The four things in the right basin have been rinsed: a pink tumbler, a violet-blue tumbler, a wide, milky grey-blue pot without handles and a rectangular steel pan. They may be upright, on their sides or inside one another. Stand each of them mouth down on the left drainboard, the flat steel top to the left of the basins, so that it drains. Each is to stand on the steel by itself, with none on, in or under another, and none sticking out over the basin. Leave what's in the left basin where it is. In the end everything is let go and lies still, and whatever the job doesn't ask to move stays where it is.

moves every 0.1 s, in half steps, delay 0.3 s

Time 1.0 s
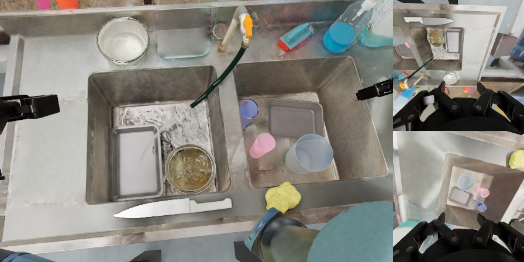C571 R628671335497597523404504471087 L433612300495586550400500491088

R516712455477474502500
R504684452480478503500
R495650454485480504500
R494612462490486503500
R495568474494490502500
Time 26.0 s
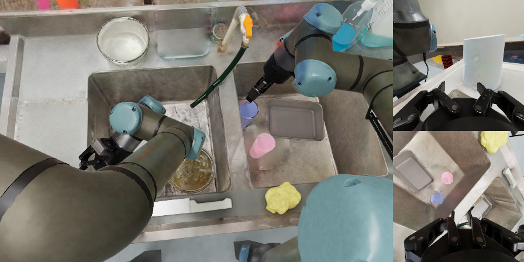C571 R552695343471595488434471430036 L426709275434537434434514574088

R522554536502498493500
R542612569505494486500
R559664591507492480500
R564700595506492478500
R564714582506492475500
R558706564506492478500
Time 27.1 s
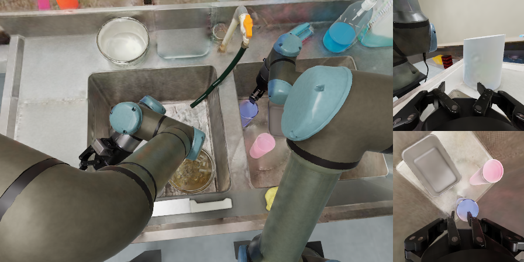C571 R569751366493600493435490424036 L426709275434537434434514574088

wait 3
R498506501
R498512501
R498520501
R497524500
R496526498
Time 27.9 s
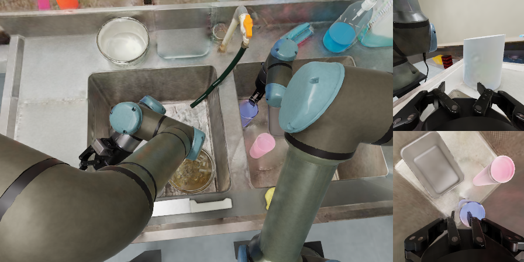C571 R570755367495600493436491424036 L426709275434537434434514574088

R494526499
R497518500
R497516500
R497516500
R497518500
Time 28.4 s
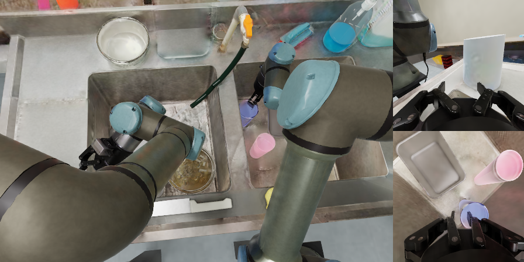C571 R569760367495600494436492424036 L426709275434537434434514574088

R497516500
R497516500
R497514500
R497508500
hold
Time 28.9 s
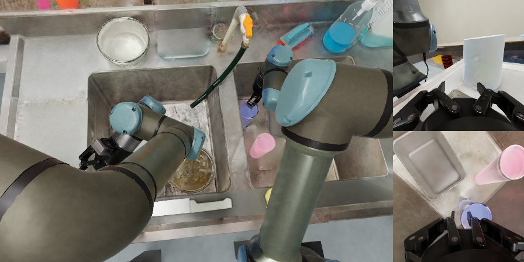C571 R569763367495600493436492424036 L426709275434537434434514574088

R499502498500500500464
R499502498500500500464
R499500498500500500465
R498502497500500500480
R499502498500500500495
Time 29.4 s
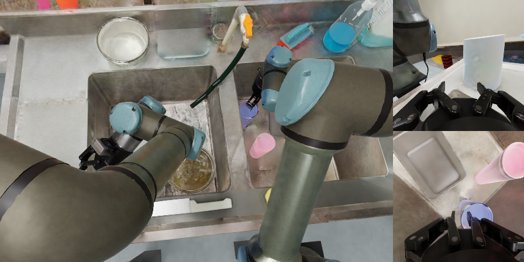C571 R569764367495600493436492424035 L426709275434537434434514574088

R499500498500500500495
R499494498500500500495
R499488498
R499480498
R501474502
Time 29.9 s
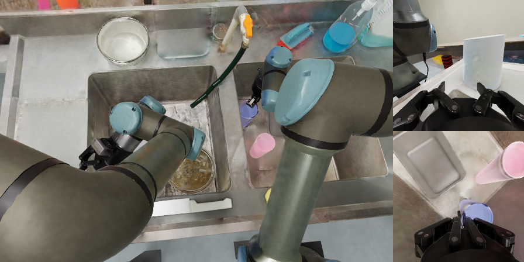C571 R569764367495600494436492424006 L426709275434537434434514574088

R501474502
R501476502
R501486502
R501492502
hold
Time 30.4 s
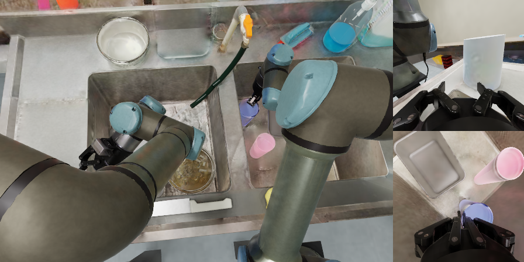C571 R569760367495600494436492424006 L426709275434537434434514574088

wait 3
R503494500498502501495
R509482496495506504495
R519466488492514506495
R528446481487520510495
R535430474484528512495
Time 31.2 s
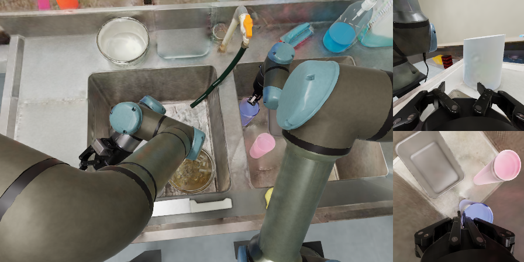C571 R569759366494600493436491424006 L426709275434537434434514574088

R540414467479532516495
R543400460478536517495
R542388453477540520495
R539378446476542521495
R534370442476544521495
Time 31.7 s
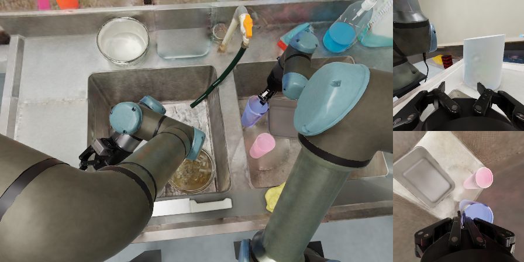C571 R576744360483597483424476439006 L426709275434537434434514574088

R529368438473542520495
R524368439474542519495
R518372441476540518495
R512380443478538517495
R507392450479534516495
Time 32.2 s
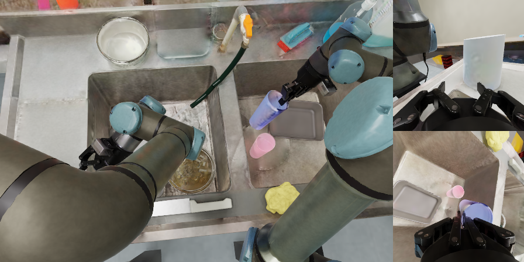C571 R583717347461588473415454473006 L426709275434537434434514574088

R504412459482528513495
R503432470487520510495
R502458483494512505495
R502480493497506502495
R502496499
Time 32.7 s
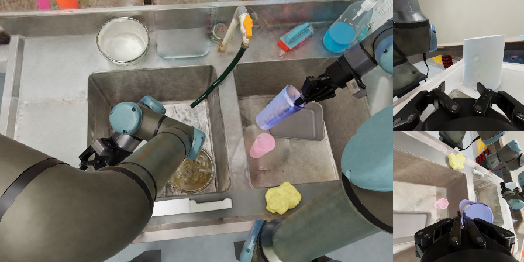C571 R585692336443577472419442504006 L426709275434537434434514574088

hold
hold
hold
R489510488493504508495
R456530458475516524495
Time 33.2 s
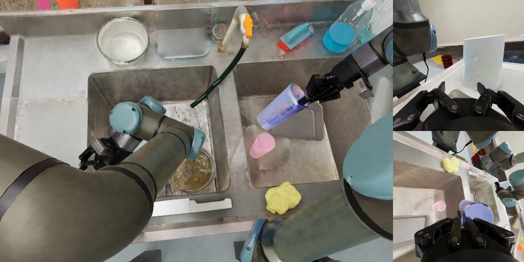C571 R586688334441576473420440509006 L426709275434537434434514574088

R413548418448532547495
R378546391421550567495
R364522392402560579495
R368494414391566582495
R389474446388564577495
R419468476393558568495
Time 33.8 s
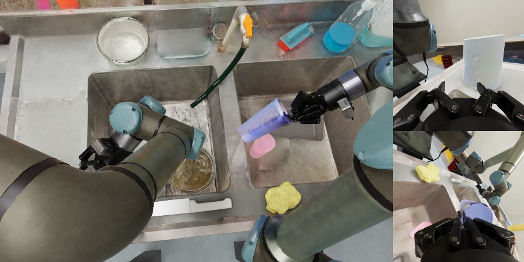C571 R573695323420551468440430538006 L426709275434537434434514574088

R448470494413544553495
R472482503444528535495
R490492503474512515495
R498498501492502503495
hold
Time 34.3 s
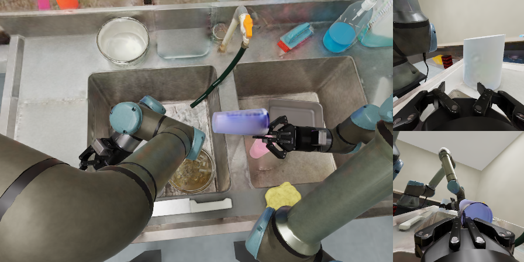C571 R550691311402480501506475596006 L426709275434537434434514574088

hold
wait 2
L512504509504500495500
L546514531513500480500
L598522564524502459500
L657520599536504438500
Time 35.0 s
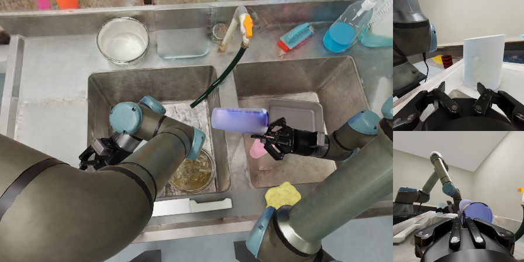C571 R549690311404475509512486598006 L426709275434537434434514574088

L708504626544512422500
L750474642549520408500
L777432645551532401500
L684440592532522436500
L683414577533528438500
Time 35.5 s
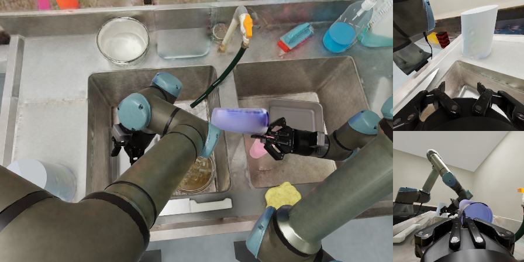C571 R549689311404475509512486598006 L456712294455574450445521581088

L689388568535532436500
L667396559532530443500
L639396538525526454500
L614404522523524460500
L617398522523526460500
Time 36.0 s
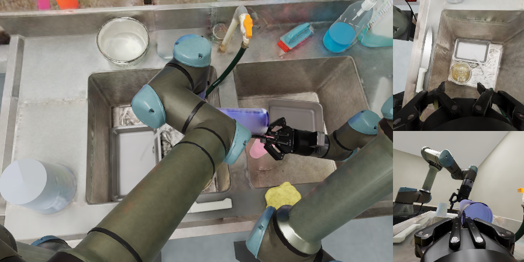C571 R549689311404475509512486598006 L505692316500599483478517596088

L550452507511512482500
L512486503502504496500
hold
hold
hold
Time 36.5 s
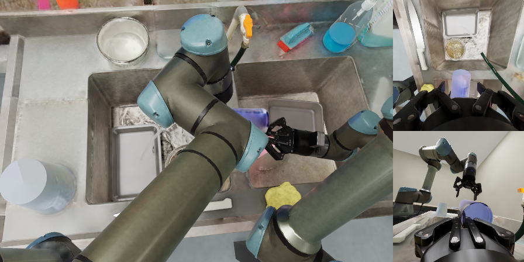C571 R549689311404475509512486598006 L526675320523597495496506600088

hold
L501508502
L503516500
L504524499
L505530496
L506532498
L506532498
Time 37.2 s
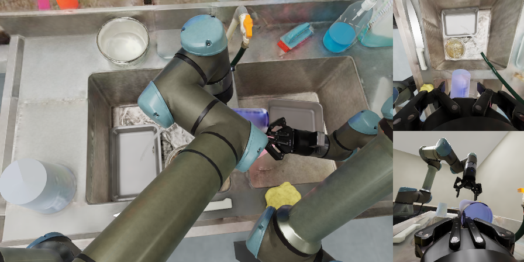C571 R549689311404475509512486598006 L526676320523597495496506600088

L504532499
L504532499
L504530499499502498500
L505526496
L503516498
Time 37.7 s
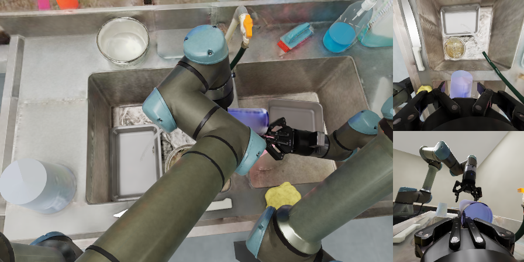C571 R549689311404475509512486598006 L527682320523597495496506600088

L499510498
L500504500498500501460
L500502500498500501460
L500502500498500501460
L499502498500500500460
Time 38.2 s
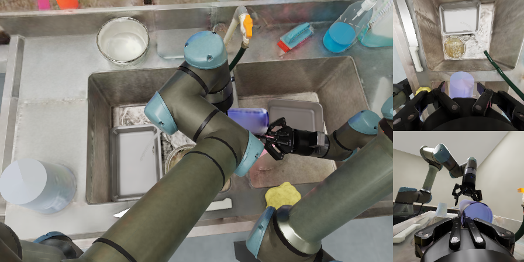C571 R549689311404475509512486598006 L528686320524597494497507600088

L500502500500500500460
L500502500500500500460
R499500498500500500531 L500500500500500500460
R499500498500500500531
R499500498500500500531
